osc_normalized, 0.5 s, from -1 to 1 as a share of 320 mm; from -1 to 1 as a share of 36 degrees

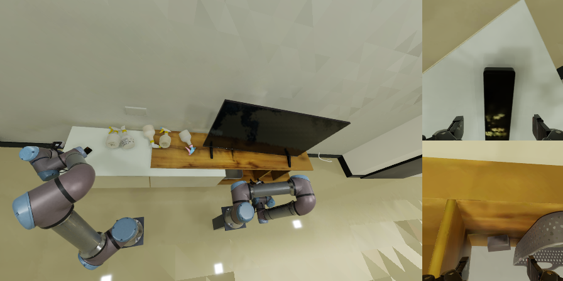R 330 -724 -213, 86 0 -51, 0 100 0, 74. L 492 721 30, 33 -26 -91, 63 78 0, 87. Camera -119 201 1299, 49 -30 -82, -15 -95 26

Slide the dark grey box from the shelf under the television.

[0.296, -0.017, -0.084, 0.003, 0.001, 0.002, -0.69, -0.092, 0.073, 0.299, 0.000, 0.000, 0.000, -1.00]
